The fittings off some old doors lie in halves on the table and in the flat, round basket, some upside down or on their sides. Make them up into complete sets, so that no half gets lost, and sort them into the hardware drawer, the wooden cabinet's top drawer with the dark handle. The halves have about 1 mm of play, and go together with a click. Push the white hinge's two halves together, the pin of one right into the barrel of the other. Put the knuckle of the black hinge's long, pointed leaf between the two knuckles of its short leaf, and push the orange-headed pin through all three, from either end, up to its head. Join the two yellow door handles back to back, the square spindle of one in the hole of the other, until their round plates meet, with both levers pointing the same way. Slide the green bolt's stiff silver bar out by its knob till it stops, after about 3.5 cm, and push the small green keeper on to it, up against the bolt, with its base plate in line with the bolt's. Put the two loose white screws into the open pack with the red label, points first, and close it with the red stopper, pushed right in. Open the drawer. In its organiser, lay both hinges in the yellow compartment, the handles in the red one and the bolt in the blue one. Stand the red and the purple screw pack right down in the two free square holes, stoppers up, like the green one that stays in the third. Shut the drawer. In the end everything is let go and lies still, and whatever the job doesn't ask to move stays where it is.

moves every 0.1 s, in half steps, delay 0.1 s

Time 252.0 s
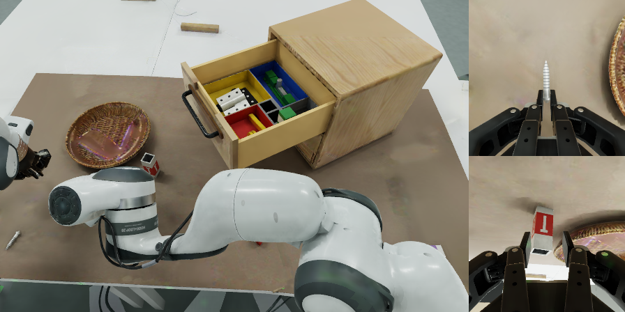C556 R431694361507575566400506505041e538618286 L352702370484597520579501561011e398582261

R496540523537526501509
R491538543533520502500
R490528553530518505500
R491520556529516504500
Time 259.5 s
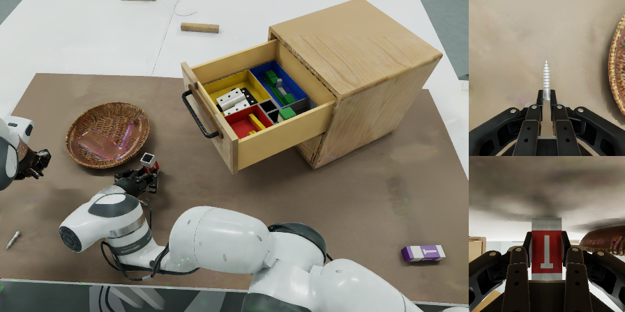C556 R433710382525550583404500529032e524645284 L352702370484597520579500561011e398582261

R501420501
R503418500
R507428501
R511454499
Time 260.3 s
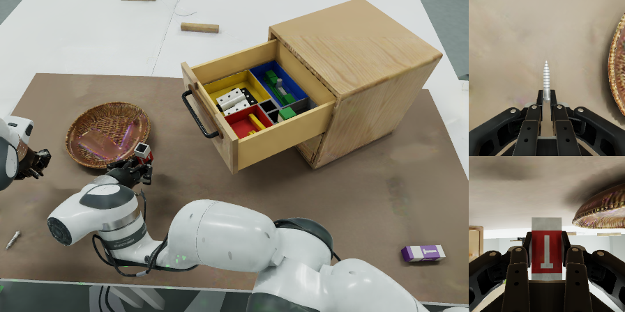C556 R432698382523550583404498528032e525639283 L352702370484597520579500561011e398582261

R513492503498504496490
R509492502
R504494501
R501496501
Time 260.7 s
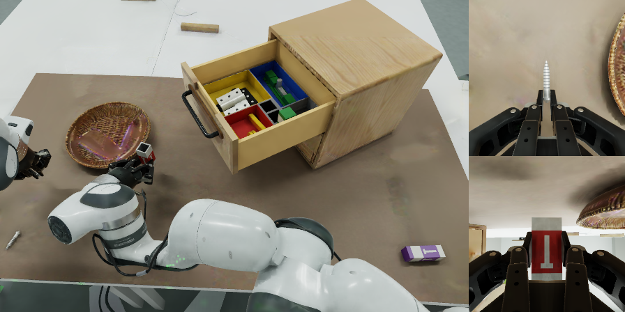C556 R434697382525550583404500529032e526638283 L352702370484597520579500561011e398582261

hold
hold
hold
hold
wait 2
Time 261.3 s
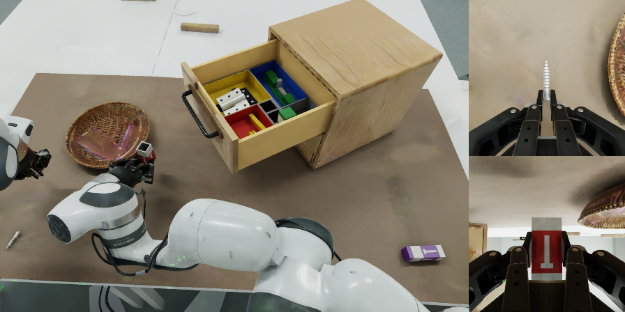C556 R434697382525550583404500529032e526638283 L352702370484597520579500561011e398582260

hold
R497504500
R497504500
R501492493500496503490 L515484495497498495490
R503478487499492504490 L532466488492496488490
R511468475499488507490 L551448481486492480490
R519462466499482510490 L564430476482490476490
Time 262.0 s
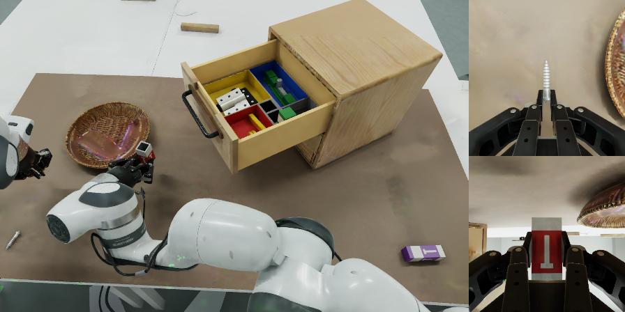C556 R433695381524551583404500528032e527635283 L356701369488598518578498563011e398582258

R530458457498480511490 L572418476480490474490
R534468461499484510490 L557432481483492480490
R543474455499484510490 L560436481482490481490
R545482449501482511490 L564440479479488479490
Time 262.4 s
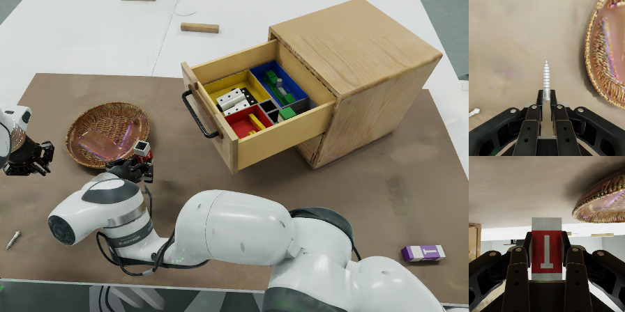C556 R434690377516553583402496522032e532624282 L365691366500599511576493565011e398582253

R549484442501480511490 L575438478475486477490
R545488449502482510490 L560446484481488483490
R549488447501482511490 L563446486479488484490
R552488444501482511490 L568446483478486483490
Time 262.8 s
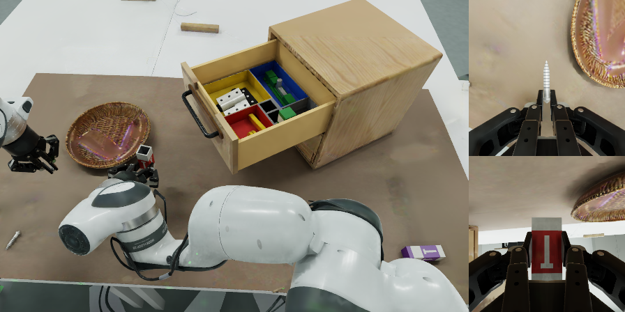C556 R437688371508555583401493515032e539613280 L375685364511599502572491568011e398582252

R553490440499480513490 L578442481475484480490
R551492449501482511490 L561450485478486486490
R552492447501482511490 L563450486476486484490
R553494443501482511490 L568450483474486485490
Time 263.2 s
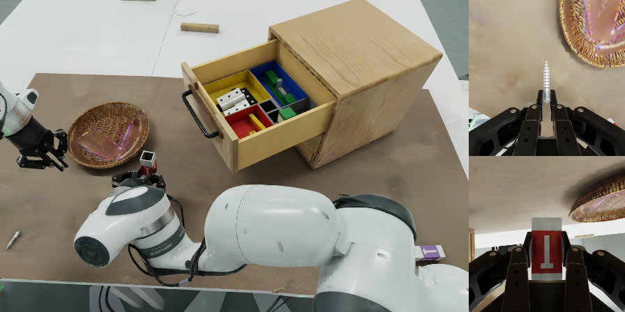C556 R441687365500556583401489507032e546604277 L386678362521598495568489572011e398582252

R556496437499480513490 L577448483471486482490
R552496447501484511490 L560458489475488489490
R555496447499484513490 L563462492474488487490
R556498443499482513490 L569462492471488488490
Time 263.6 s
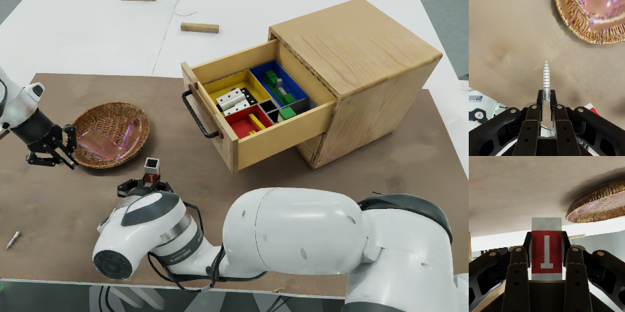C556 R444686358492556583401485500032e552598273 L397672359532594487564489576011e399582253

R557500438497480513490 L579458490468488485490
R553500446498484511490 L561466495474490490490
R556500446498484511490 L563466495471490490490
R559502443498484511490 L569466492470488489490
